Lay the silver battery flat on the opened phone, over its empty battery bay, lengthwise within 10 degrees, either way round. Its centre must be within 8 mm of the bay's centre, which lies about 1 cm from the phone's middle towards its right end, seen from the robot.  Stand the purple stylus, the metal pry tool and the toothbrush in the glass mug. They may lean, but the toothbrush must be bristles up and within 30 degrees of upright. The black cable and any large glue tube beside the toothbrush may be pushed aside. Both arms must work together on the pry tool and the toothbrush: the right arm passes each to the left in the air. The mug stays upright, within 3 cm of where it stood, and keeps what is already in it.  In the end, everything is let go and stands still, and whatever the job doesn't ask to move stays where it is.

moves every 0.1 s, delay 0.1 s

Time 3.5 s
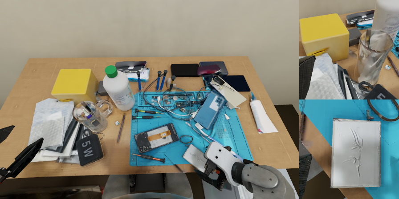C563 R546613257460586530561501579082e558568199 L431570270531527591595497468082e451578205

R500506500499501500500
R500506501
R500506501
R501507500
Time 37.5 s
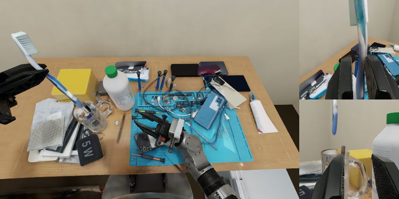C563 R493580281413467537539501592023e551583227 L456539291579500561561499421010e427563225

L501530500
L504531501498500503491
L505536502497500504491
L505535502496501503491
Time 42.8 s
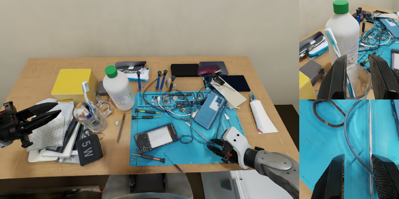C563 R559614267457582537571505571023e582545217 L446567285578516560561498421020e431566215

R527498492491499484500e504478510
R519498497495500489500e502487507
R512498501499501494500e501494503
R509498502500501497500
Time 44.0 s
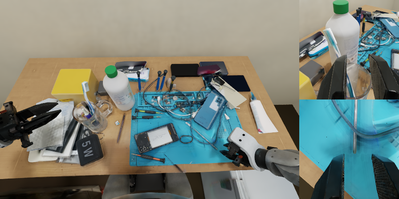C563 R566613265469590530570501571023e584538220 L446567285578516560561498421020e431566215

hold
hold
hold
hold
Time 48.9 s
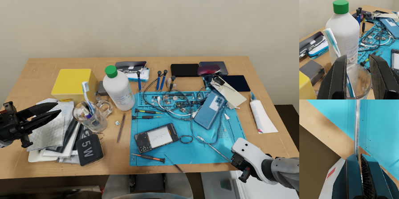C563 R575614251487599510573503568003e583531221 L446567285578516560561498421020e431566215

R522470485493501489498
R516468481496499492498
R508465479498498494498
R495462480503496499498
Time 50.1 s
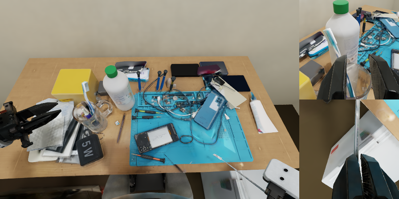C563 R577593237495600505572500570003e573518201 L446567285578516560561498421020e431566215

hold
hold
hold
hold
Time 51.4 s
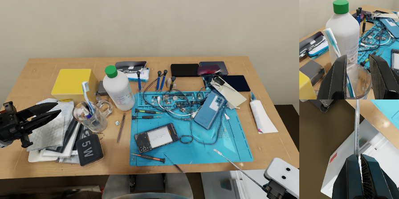C563 R576594239491599514575498567003e572523199 L446567285578516560561498421020e431566215

R489518519516506513498e498531490
R483520523518505516498e498537492
R476522526519504518498e497541495
R469523530519502520498e497545500
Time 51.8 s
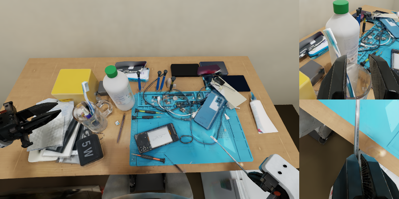C563 R572601247477591535580497560003e571535195 L446567285578516560561498421020e431566215

R460522533519499522498e496547505
R451520536520496523498e495548511
R442516537520493524498e493548516
R433511537520491525498e491546521
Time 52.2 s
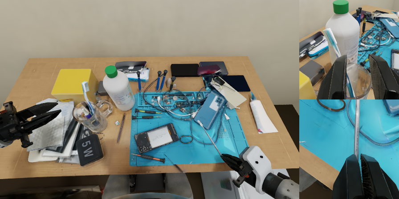C563 R559608261455570556580504559003e569552197 L446567285578516560561498421020e431566215

R427504536519488524498e490544526
R422496532519485523498e489540530
R421489527518483521498e488535532
R422484521518481519498e487530533
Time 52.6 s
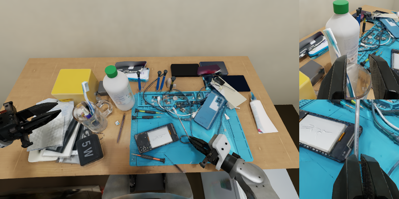C563 R534610274432540561570510571003e565568207 L446567285578516560561498421020e431566215

R426480514517481517498e487525533
R432478507516481515498e487520531
R441477501514482513498e489515528
R452479499512484510498e490511524
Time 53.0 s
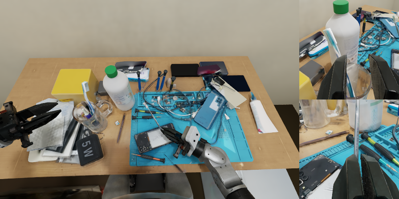C563 R510604279415514550552507585003e560577218 L446567285578516560561498421020e431566215

R463482497510487508498e493507518
R476486497507492505498e496504512
R487490497504495503498e499501506
R493492499503497502498
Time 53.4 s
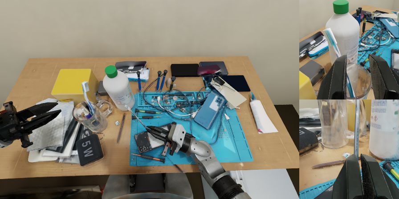C563 R499601279409503540540503591003e558580223 L446567285578516560561498421020e431566215

R495492500503498502498
R496492501503499502498
R496492500502499502498
R497492501
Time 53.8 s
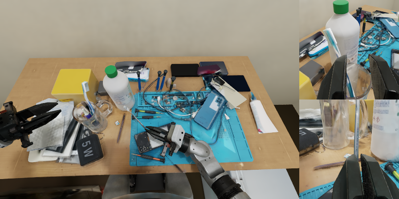C563 R499600278408503540540503592003e557580224 L446567285578516560561498421020e431566215

R497493501
R498496501
R500498500
R500498500
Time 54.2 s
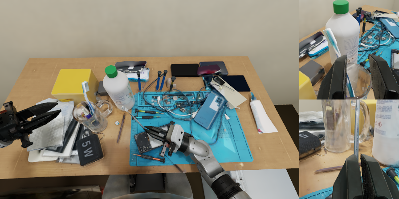C563 R498599278408501539539501592003e557580224 L446567285578516560561498421020e431566215

hold
hold
hold
hold
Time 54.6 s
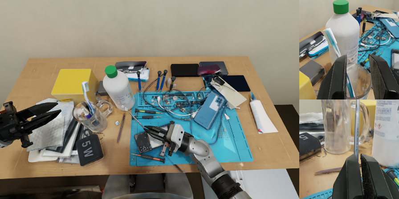C563 R498598278408501539539502592003e558580224 L446567285578516560561498421020e430566215

L503500501e500499499
L509502503499501501500e499498500
L519505505499504500500e497496501
L530507506498506499500e496494503
L539510505497507498500e495493503
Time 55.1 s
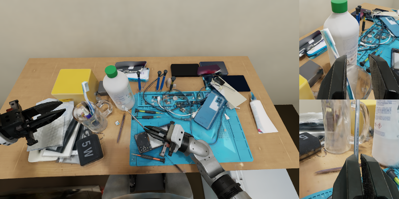C563 R498598278408501539539502592003e558580224 L451568287580518558559498419020e429564215

L546512502496507496500e495492503
L550514498494507494500e494491504
L551515494492505492500e494491504
L549516490489504490500e494491504
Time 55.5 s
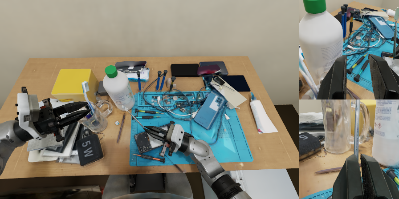C563 R498598278408501539539502592003e558580224 L464572288583518552554492416020e428562216

L545517486487502490500e495491504
L539516483486500490500e495491503
L533514482486498491500e496492502
L526513483486497492500e497493502
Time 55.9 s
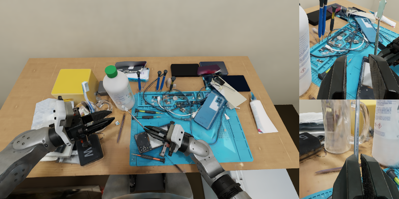C563 R498598278408501539539502592003e558580224 L479579283586518548552473419020e425558218

L519510486488497494500e498495502
L512506490492498495500e499497501
L507502494496499497500e500500500
L504500497498500498500
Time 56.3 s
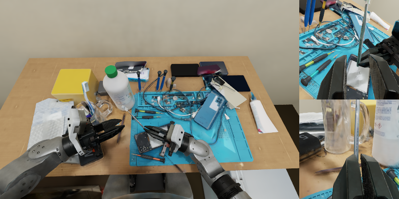C563 R498598278408501539539502592003e558580224 L484582280585519549552463423020e425556218

L503499498
L503500499
L503500499
L502500499
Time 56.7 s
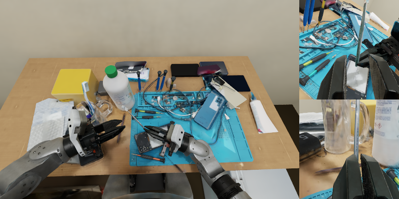C563 R498598278408501539539502592003e558580224 L484582280585519549552462423020e425556218

L502500499
hold
hold
hold
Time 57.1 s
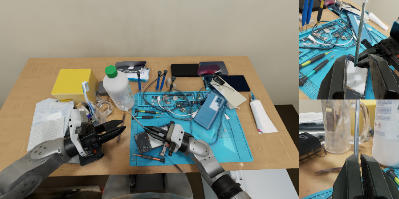C563 R498598278408501539539502592003e558580224 L485582279585518549552462424020e425556218

hold
L503496503
L506492506
L508490508
L508490508
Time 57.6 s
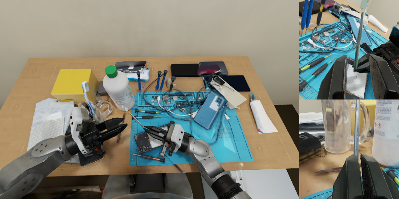C563 R498598278408501539539502592003e558580224 L486580281586518549552462423020e425557220

L508491508
L507491508
L507491508
L507491508
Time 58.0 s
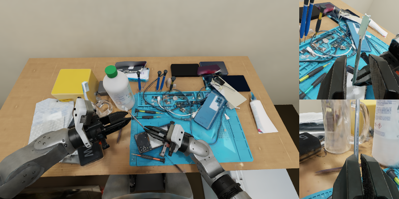C563 R498598278408501539539502592003e558580224 L489576284586517549551462423020e424557223

L505495505499500500480
L502499503499500500480
L500501501499500500492
hold
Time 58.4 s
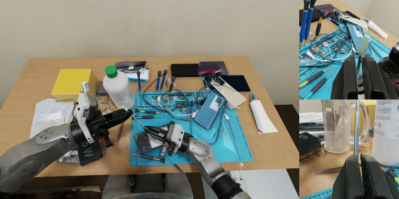C563 R498599278408501539539502592003e558580224 L490574286585518549552462424005e424557226

hold
hold
hold
hold
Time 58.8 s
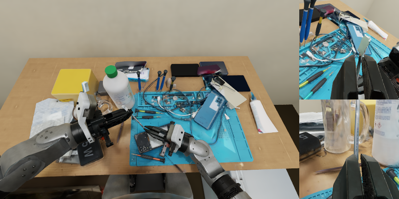C563 R498599278408501539539502592003e558580224 L490574286585518549552461424005e424557226

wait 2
R500500501501500500518
R500500500500500500518
R500501501500500499513
L499499502
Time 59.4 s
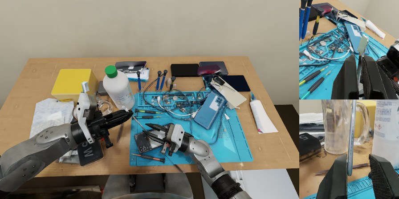C563 R498598278408500539539501592019e558580224 L491575285586518547550460423004e424557226

L499499502
L499499502
hold
hold
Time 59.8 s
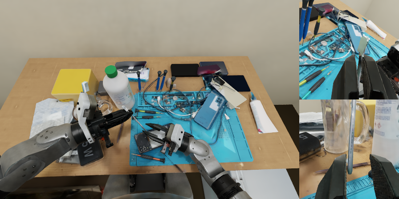C563 R498599279408501539539502592020e558580224 L490575286586518548551460424004e424556226

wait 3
L482487503502499503497
L465474506503499505497
L454465508506499511497
L454459512510499513497
L454456515513499516497
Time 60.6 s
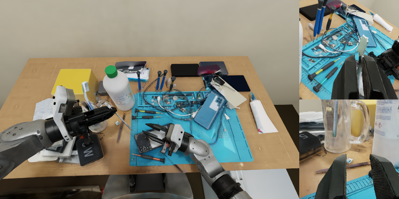C563 R498599278408501538538501592020e558580224 L478570286583528548556467424004e421544223

L453452517515500518497
L450456516514499520497
L446463513512498522497
L462477509507497515497
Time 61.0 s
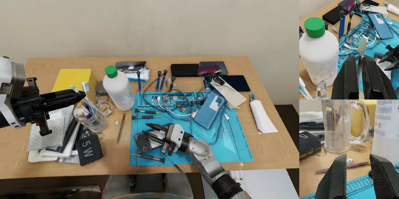C563 R498599278408501538538501592020e558580224 L462554290576539552559493419004e421536219

L478489506503496508497
L491498503500498502497
L493500502
L494501502
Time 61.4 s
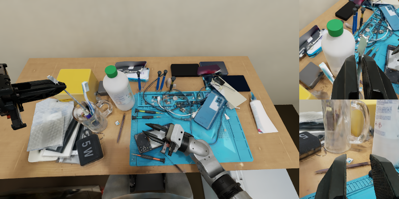C563 R498599278408501538538501592020e558580224 L458551291573542554560499420004e421536219

L495501502
L496501502
L497500501
L498500500
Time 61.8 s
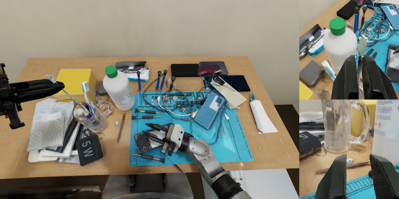C563 R498599278408501538538501592020e558580224 L457551291572542555561499421004e421536219

hold
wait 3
L500515501501500500497
L500530501502500501497
L501542501
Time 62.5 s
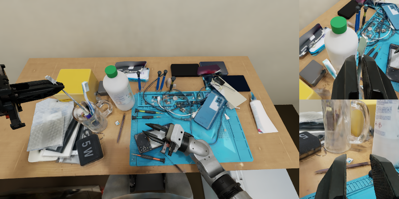C563 R498599278408501538538501592020e558580224 L456553291572542556561499421004e421536219

L502545500500500502497
L503534499
L502534500
L502537500499501501497
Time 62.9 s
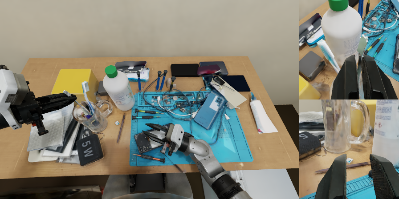C563 R498599278408501538538501592020e558580224 L456566291571543556562501421004e421538219

L502533500
L501537497497501502497
L501541497497500502497
L501534497497500502497
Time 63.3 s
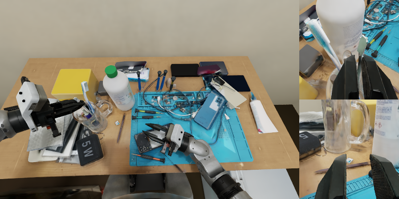C563 R498599278408501538538501592020e558580224 L456577292571543556561502421004e421541222

L501525495496500501497
L502515496497501501497
L502510499
L502506499500501500514
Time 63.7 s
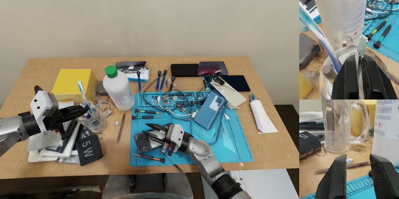C563 R498599278408501538538501592020e558580224 L456584292570546555562501422004e421545223

L502504498500501500514
L503501498500501500510
L503500498
L503500498
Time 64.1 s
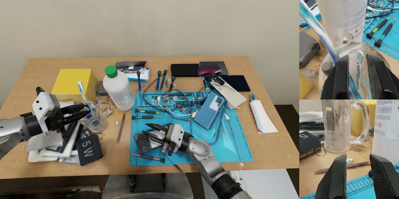C563 R498599278408501538538501592020e558580224 L456586292569546556562501422015e422547223

L503499499
L503499499
L496494494
L488487490
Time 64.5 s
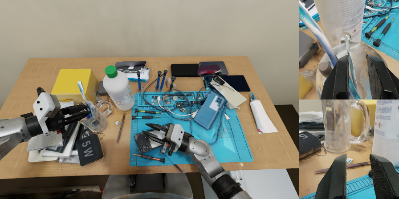C563 R498599278408502538538501592020e558580224 L456586291570547555561501421015e422546223

L481478488
L479471491504500498500
L475467490505500498505
L472464490505500499505
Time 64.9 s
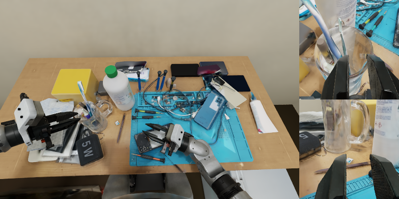C563 R498599278408502538538501592020e558580224 L450582284570549552561498421016e421539219

L481472495505499499500
L490481502504499500500
L496492503
L497497501
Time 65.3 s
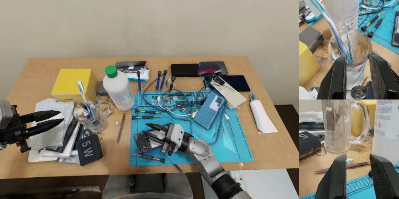C563 R498599278408502538538501592020e558580224 L445575282570547554560502420020e422537215

L498499501
L497499501
L497499501
hold
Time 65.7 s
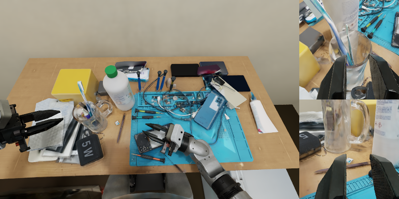C563 R498599278408502538538501592020e558580224 L444574282570546554560501420020e422537215

hold
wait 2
L501501499e500501499
L503503497500502501500e500502500
L507507495501505502500e500504500
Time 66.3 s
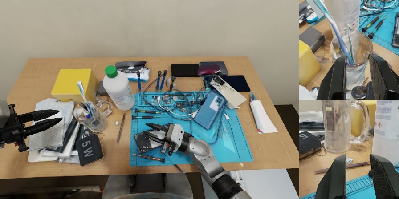C563 R498599278408502538538501592020e558580224 L444574282570546555561501421020e422537215

L513512491501510504500e500507501
L518516487500513505500e500510501
L521520483500516507500e500511502
L524523480500520508500e500512503
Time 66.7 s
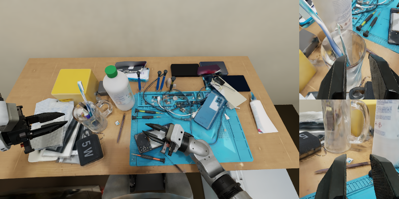C563 R498599278408502538538501592020e558580224 L448577281573547549554505416020e422540215

L527526478501523509500e500514505
L529528476501525510500e500516506
L531530473502528512500e501517507
L531531471503531513500e501517510
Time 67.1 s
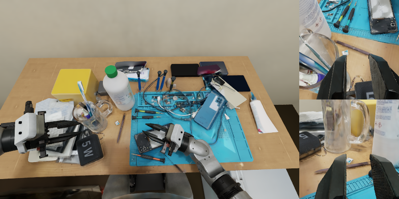C563 R498599278408502538538501592020e558580224 L457584275578554531530512405020e422545217

L531531470504533514500e501518512
L529531470506535514500e502518514
L527531471508537515500e503517517
L523531472509539516500e503516519
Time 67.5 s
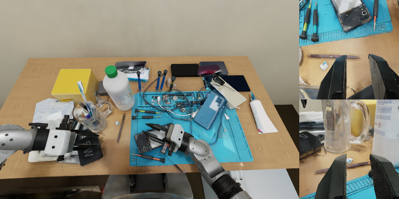C563 R498599278408502538538501592020e558580224 L468593268576564507491521403020e423551221

L519530474511539518500e504515521
L514528477513539518500e505513522
L510527482515539519500e506511523
L506524488516539520500e506509525
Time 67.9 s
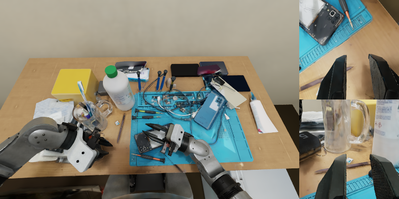C563 R498599278408502538538501592020e558580224 L474601262560579488446529421020e424556229

L503522493517538520500e507507526
L499519498518536520500e507505525
L497516503519534519500e508503524
L497512508520532519500e508501523
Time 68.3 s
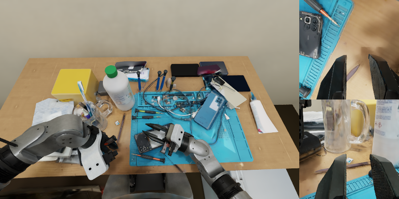C563 R498599278408502538538501592020e558580224 L476607262535593487414526457020e426559238

L497509512520530518500e508500522
L497506514519527516500e508499520
L496504514517524514500e507498517
L497501513515521512500e506497515
